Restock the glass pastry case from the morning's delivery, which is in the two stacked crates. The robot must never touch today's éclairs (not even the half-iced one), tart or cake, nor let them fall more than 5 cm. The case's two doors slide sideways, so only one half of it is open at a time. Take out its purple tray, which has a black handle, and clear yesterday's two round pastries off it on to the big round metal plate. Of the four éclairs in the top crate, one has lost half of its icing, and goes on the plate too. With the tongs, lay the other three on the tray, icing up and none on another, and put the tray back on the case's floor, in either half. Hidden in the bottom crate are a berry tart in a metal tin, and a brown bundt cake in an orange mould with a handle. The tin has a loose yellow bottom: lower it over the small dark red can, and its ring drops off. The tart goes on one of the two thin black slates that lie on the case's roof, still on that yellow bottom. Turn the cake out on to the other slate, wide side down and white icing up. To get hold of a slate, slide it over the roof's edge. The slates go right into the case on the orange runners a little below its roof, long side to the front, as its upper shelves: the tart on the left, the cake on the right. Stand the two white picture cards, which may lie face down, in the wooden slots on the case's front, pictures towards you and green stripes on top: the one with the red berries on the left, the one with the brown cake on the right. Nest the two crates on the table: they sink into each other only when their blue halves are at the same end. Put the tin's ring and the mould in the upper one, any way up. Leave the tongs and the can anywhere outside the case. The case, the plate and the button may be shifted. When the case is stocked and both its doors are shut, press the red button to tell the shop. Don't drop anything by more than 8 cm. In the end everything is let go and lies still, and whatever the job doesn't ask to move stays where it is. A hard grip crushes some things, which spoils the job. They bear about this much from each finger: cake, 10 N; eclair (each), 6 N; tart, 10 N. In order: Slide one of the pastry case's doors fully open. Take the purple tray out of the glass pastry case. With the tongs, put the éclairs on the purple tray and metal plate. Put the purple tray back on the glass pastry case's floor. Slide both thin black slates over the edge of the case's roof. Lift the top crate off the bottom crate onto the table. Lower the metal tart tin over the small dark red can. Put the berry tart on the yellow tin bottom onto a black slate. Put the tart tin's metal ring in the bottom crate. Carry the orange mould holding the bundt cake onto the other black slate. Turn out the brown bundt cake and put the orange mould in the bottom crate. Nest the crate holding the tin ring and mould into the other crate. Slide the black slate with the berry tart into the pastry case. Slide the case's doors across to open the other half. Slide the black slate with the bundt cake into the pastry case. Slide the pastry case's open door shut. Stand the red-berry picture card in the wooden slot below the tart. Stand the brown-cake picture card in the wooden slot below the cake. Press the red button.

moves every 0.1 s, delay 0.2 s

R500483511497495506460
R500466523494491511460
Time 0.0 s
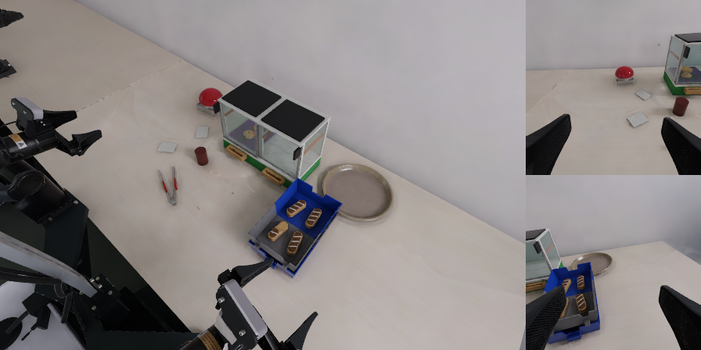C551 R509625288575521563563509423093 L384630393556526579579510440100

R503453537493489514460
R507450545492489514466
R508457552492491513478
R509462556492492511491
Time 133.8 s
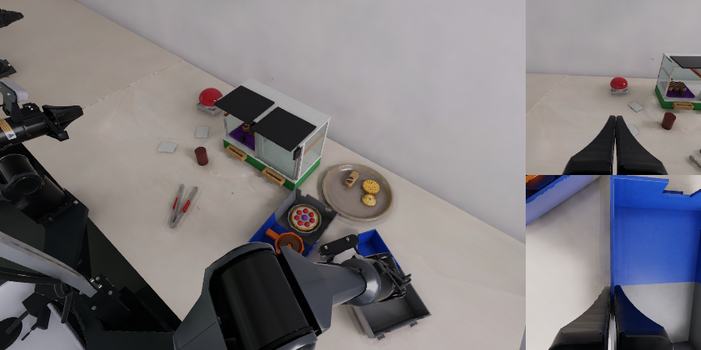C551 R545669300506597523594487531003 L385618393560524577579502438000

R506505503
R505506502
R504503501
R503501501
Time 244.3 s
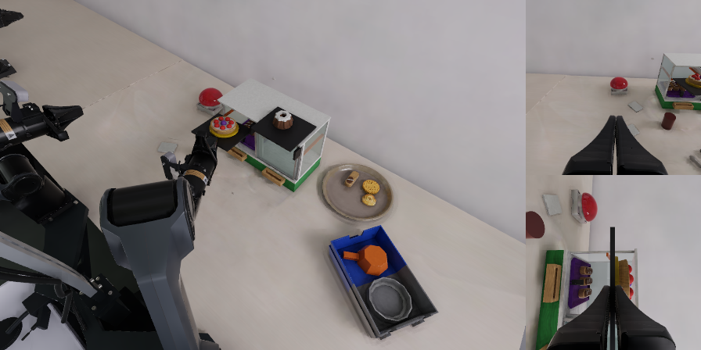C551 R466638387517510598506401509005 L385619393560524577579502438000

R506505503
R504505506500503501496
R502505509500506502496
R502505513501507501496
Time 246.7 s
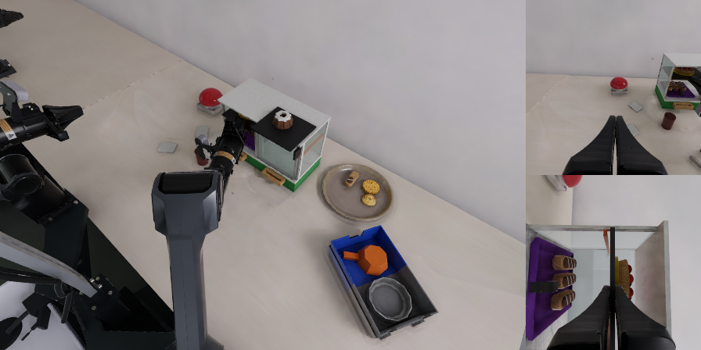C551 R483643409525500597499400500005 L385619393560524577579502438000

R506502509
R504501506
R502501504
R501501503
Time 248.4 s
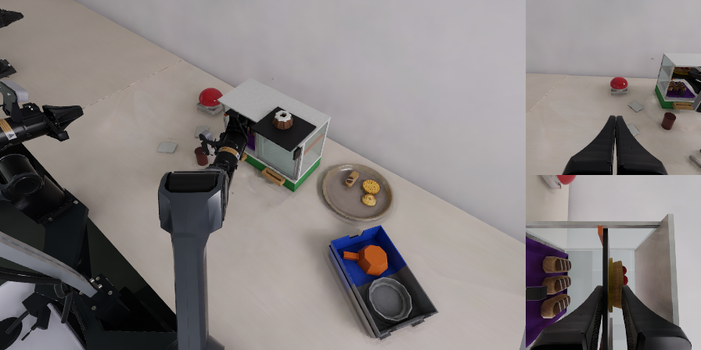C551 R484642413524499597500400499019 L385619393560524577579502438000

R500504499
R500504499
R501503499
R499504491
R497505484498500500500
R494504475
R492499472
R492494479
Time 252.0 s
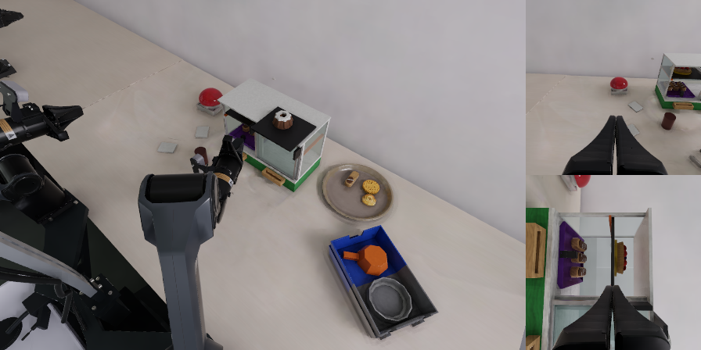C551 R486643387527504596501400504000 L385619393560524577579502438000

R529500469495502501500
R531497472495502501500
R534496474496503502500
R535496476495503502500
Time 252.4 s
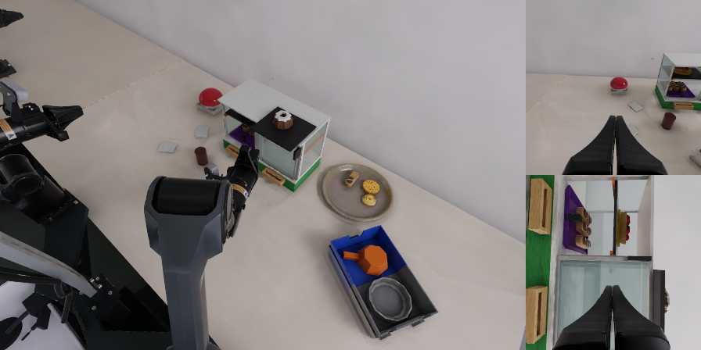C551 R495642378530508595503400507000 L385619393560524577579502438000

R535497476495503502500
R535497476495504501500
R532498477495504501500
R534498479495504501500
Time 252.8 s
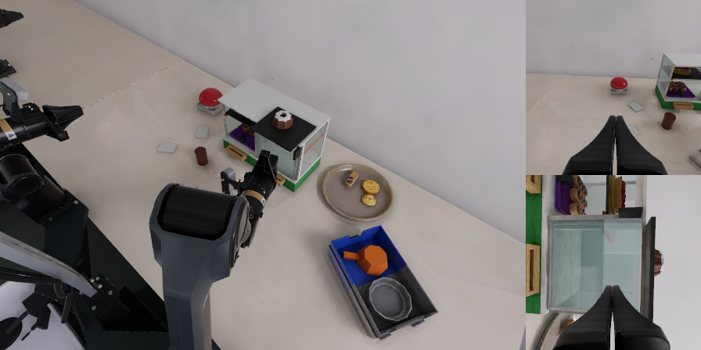C551 R508639370535511593505401509000 L385619393560524577579502438000

R535499480495504501500
R531501496495503501500
R524503511496501501500
R503503524497498501500
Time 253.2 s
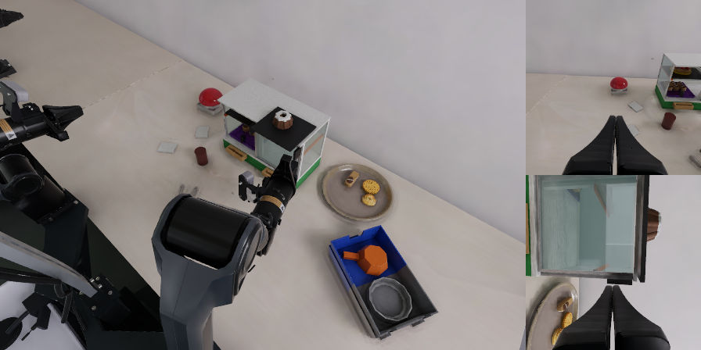C551 R519637363540514590507401512000 L385619393560524577579502438000

R484504530498497500500
R482506523498498500500
R476507524497498500500
R472506527497497500500
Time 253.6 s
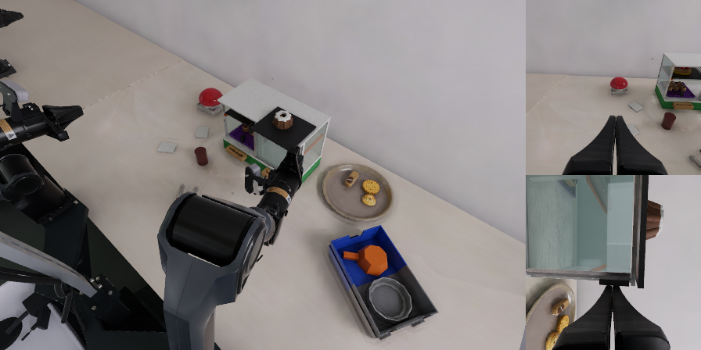C551 R518636370539514591507401512000 L385619393560524577579502438000

R476506523497497500500
R473506524497497499500
R471506527497497499500
R475506523497498499500
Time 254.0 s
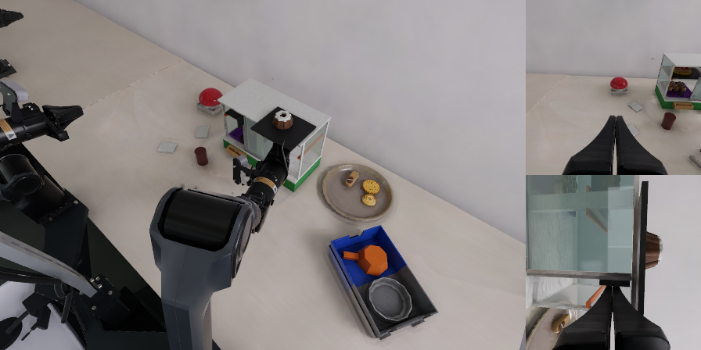C551 R511636376537514592508401512000 L385619393560524577579502438000

R473506524498497499500
R472505525498498499500
R471505526498497499500
R472505524497498499500
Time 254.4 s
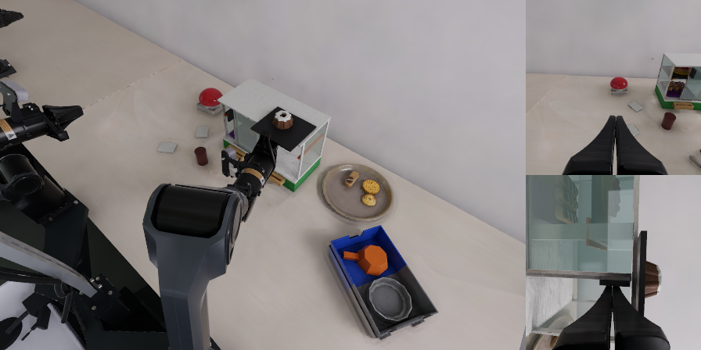C551 R503636383536514592508401512000 L385619393560524577579502438000

R477505520497498499500
R480505518497498499500
R486505512497498499500
R491505508498498499500
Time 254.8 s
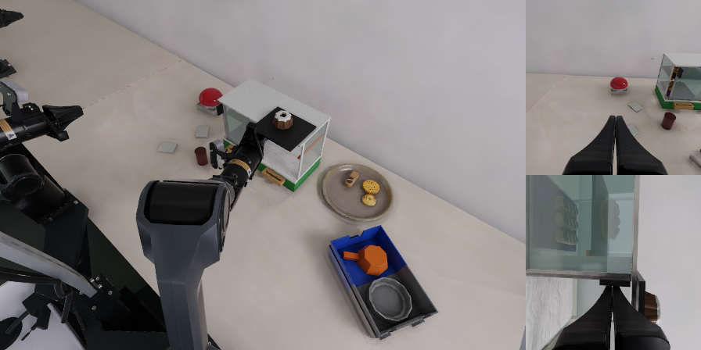C551 R496636389536514592507401512000 L385619393560524577579502438000

R494505506
R495505505
R492505499
R489505494
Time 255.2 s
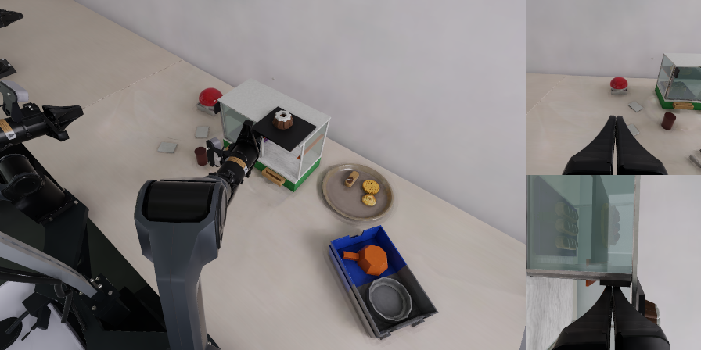C551 R495636390536514592507401513000 L385619393560524577579502438000

R488505490
R488504488
R490501491
R494499492
R497498492
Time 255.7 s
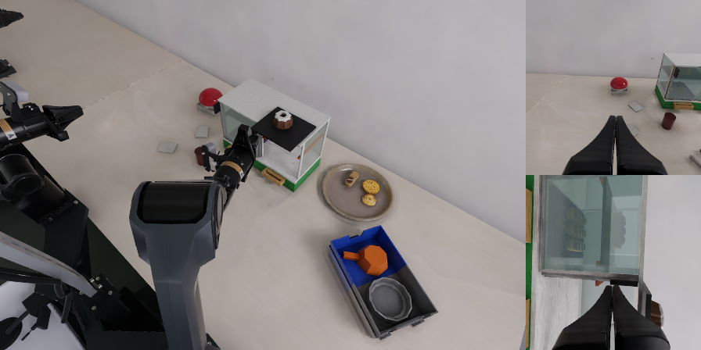C551 R491638387534516593507401515000 L385619393560524577579502438000

R498498491
R498498491
R498498492
R500498494
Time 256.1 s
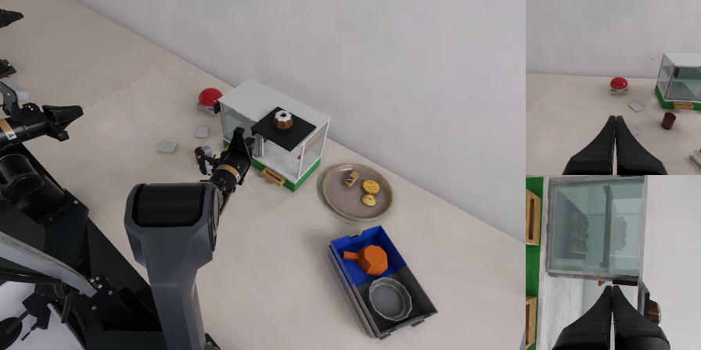C551 R490638385533516593506401515000 L385619393560524577579502438000

R501498496
R502498498
R502498498
R502498498
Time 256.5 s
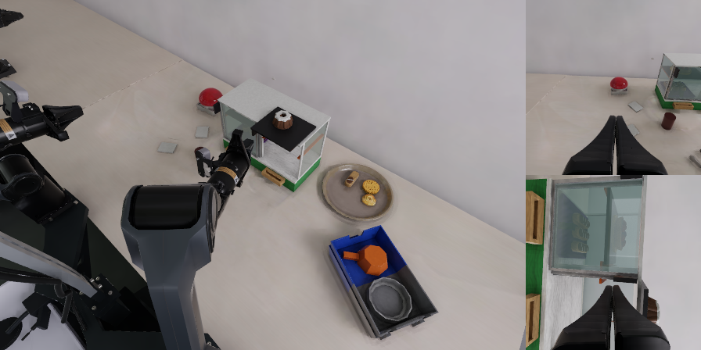C551 R489638384533516593506401515000 L385619393560524577579502438000

R501498498
R501499499
hold
hold
hold
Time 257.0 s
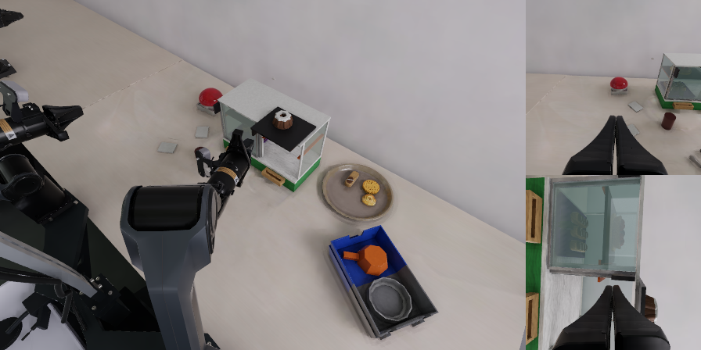C551 R489637383534516593506401514003 L385619393560524577579502438005

R498498486500500506524 L507490497504504502535
R496495471500500512524 L514479495507508505535
R495494466501500515517 L517473494509510505525
R496491465502501518500 L526469496511513506506
R499489464502501521500 L532470499512514507500
R500492473501501517500 L527477501510511505500
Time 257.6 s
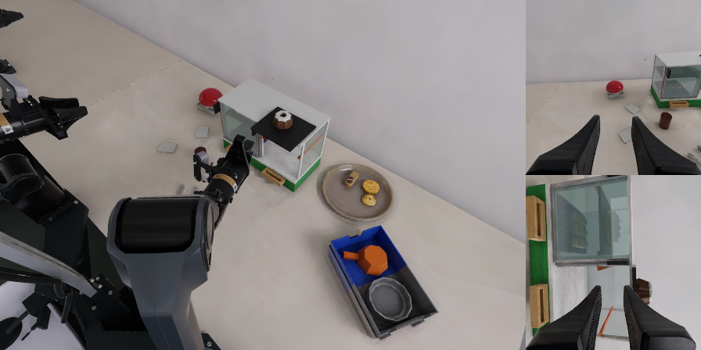C551 R489634373533517593519402511023 L390613392565523572572511432034

R504490477501501517500 L529479503511510505500
R508487477502502517500 L534481504512511506500
R509488480502502515500 L531483504511510506500
R508487480502502515500 L534483504512510505500
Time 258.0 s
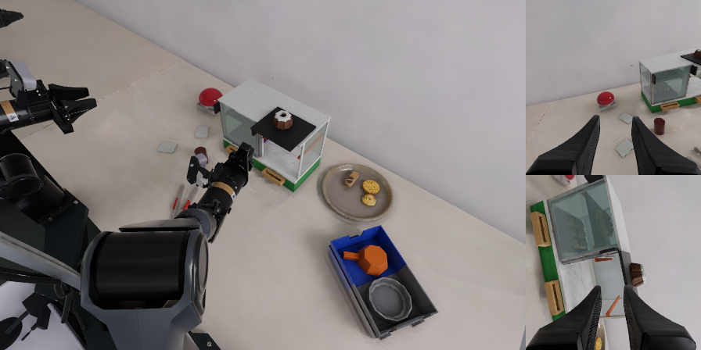C551 R490627363532520593540408505023 L401607393573522565560525424035

R509486478502501516500 L538484504513511505500
R508488480502501515500 L535486503512510505500
R508488478502501515500 L538487503514510504500
R508488475503502515500 L540489503514510504500
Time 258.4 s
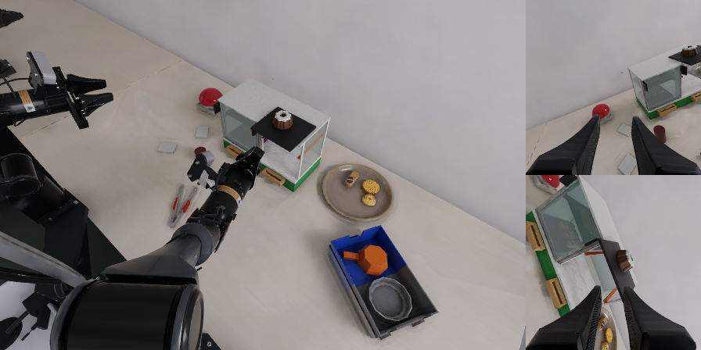C551 R493621357532520593553415500023 L411604394578520559550536421035

R508490476502502514500 L538490503514509504500
R507491475502502515500 L540493502513508503500
R506492473502503515500 L542496503513507503500
R505494473502503515500 L541499503513507503500
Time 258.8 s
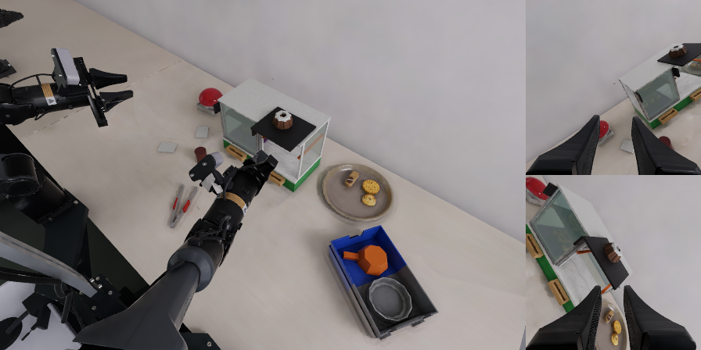C551 R496615349532520593566425493023 L423602395583518552538550422035

R505495471502503515500 L540501503513506503500
R505497469502504515500 L541505501514507503500
R504498469502504514500 L541506500514507503500
R503501469502504514500 L540509499514506503500
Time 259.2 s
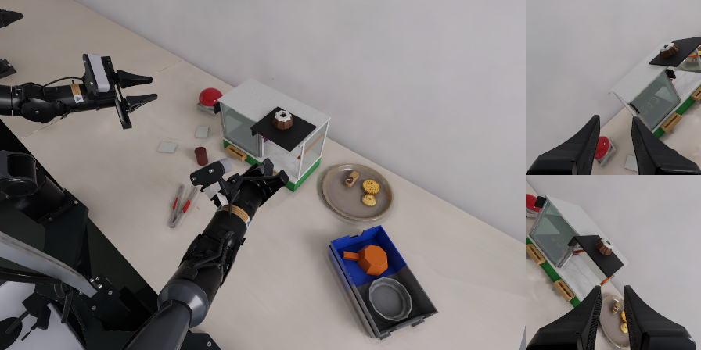C551 R498611338534520592578440484023 L439607396587518547526564428035

R503502469502504515500 L540511497515506503500
R502503469502505515500 L539513497515505503500
R501507468502505514500 L537516496514505503500
R501510468501506514500 L535518495514505502500
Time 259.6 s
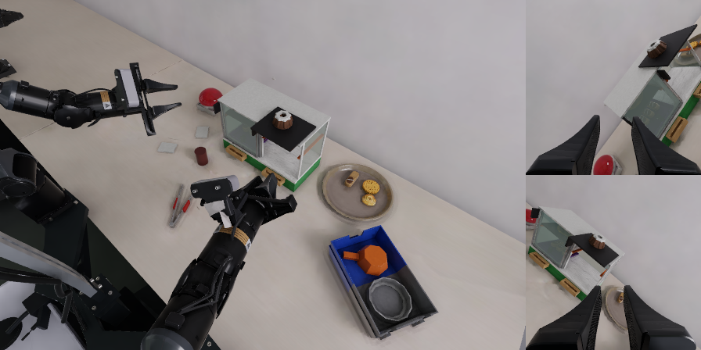C551 R499609328536520591585454476023 L452613395589517542516576437035

R502512469501506514500 L534519494514505502500
R501513468501508515500 L534519492516504502500
R501515466502509516500 L535518490517504502500
R500515470502508515500 L530514491515503501500
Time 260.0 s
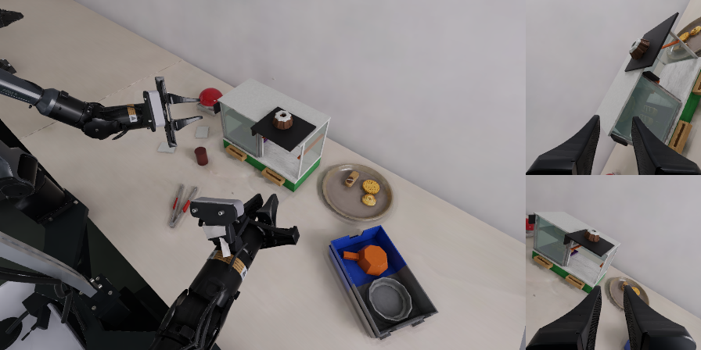C551 R499610318540521589588465468023 L462620393591516539508584447035

R501518470503509515500 L532509490516504500500
R502520468503511515500 L536505488518504500500
R502517475502510512500 L530501490515503500500
R505517476502511512500 L530497487516503499500
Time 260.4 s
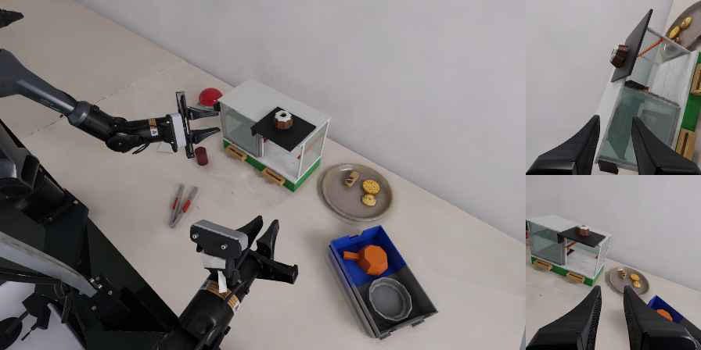C551 R500614306548521585588483455023 L475627389593511536502594465035

R508516475502513511500 L532495486516503499500
R507514479501511509500 L526494488513503498500
R507513482501510508500 L524495488512502499500
R507512483500509506500 L522496489511502498500
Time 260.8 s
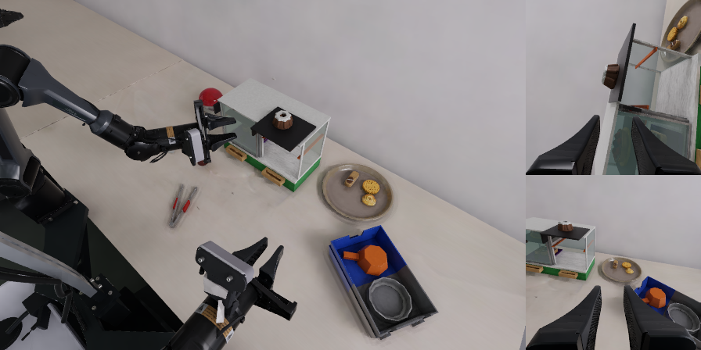C551 R503617299557522579582494443023 L484627384594507533500598480035

R508510484499509505500 L520496489510501498500
R508510486499508504500 L517496490509501498500
R507509488498507503500 L514495491508501499500
R506508489498506503500 L512495493507501498500
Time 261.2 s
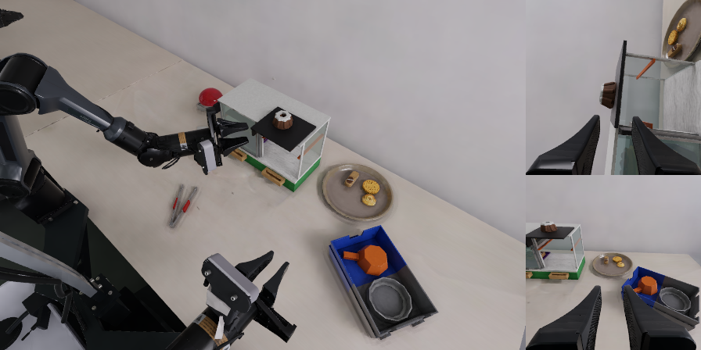C551 R504619295563523574576499435023 L490628381595504531500600490035

R505507491498505502500 L510495494505500498500
R504506493498503502500 L506496496503500498500
R504506494498503502500 L505496496503500498500
R504506493497503502500 L506495496503500498500
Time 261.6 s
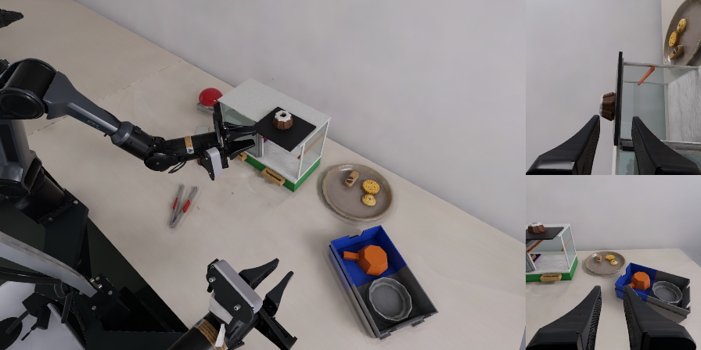C551 R506620292567523570572502430023 L493628379595502530499600497035

R503507493497503502500 L507495495504500498500
R503507493498503502500 L507495495504500498500
R502506495498502501500 L505495497502500498500
R501505497497501501500 L503495499
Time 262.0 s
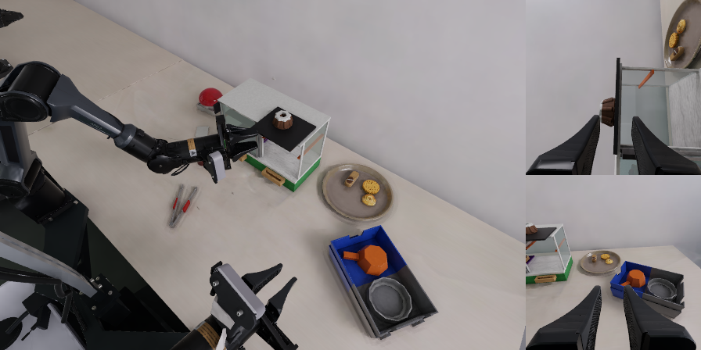C551 R507620291569524568569503428023 L495628377596501529499600500035

R501504498497501501500 L501494500
R501504498497500501500 L501495500
R501504499497500500500 L501495501
R501504499 L501495500
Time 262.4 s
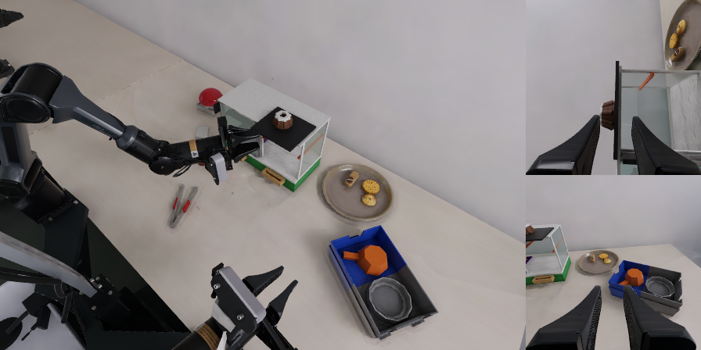C551 R508621290570524567569503427023 L496628377596500529499600501035

R500503499 L500497500
R500503499
hold
hold
